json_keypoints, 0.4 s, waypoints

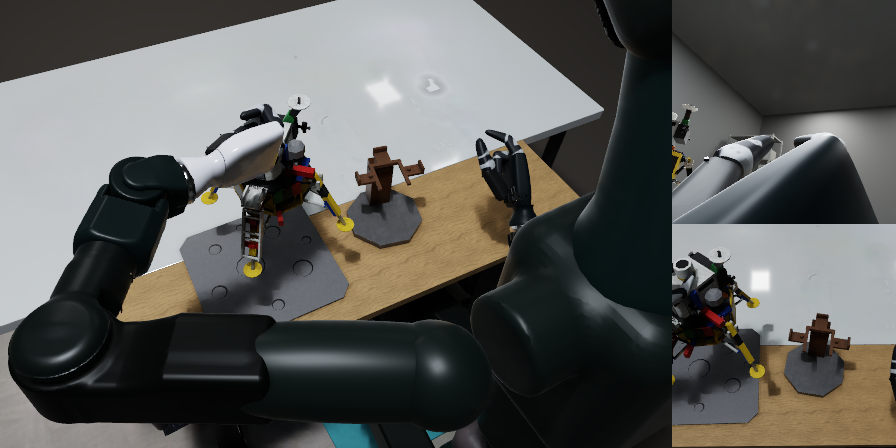R 387 -171 255, 62 34 70, 36 -92 13, 18, tips -31 63 213, -23 98 206, -28 67 143, -46 80 131, -69 89 130. L 477 193 343, 75 -57 -33, -60 -80 4, 28, tips 7 69 218, 1 117 214, 16 73 153, 34 84 140, 58 94 142. Camera -140 383 901, 56 -28 -78, -45 -89 0
{"right": {"points": [312.3, -212.2, 170.8, 380.3, -153.6, 252.7, 394.0, -188.4, 257.5], "thumb": [-30.9, 62.6, 213.3], "index": [-22.5, 97.5, 206.4], "middle": [-27.9, 66.7, 143.0], "ring": [-45.8, 80.1, 131.0], "little": [-69.2, 89.4, 129.7]}, "left": {"points": [387.2, 261.6, 382.4, 462.8, 173.5, 343.7, 491.4, 211.7, 342.0], "thumb": [7.2, 69.2, 218.3], "index": [1.4, 117.0, 213.7], "middle": [15.7, 73.3, 152.7], "ring": [34.2, 84.0, 140.3], "little": [58.2, 94.3, 142.2]}}

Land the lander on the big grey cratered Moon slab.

{"right": {"points": [312.3, -212.0, 170.8, 379.2, -150.8, 252.3, 395.0, -190.8, 257.9], "thumb": [-31.0, 63.2, 213.2], "index": [-22.6, 96.7, 206.1]}, "left": {"points": [386.1, 301.4, 298.6, 473.4, 229.9, 256.6, 484.4, 246.6, 255.7], "thumb": [7.2, 69.1, 218.3], "middle": [15.7, 73.3, 152.6]}}
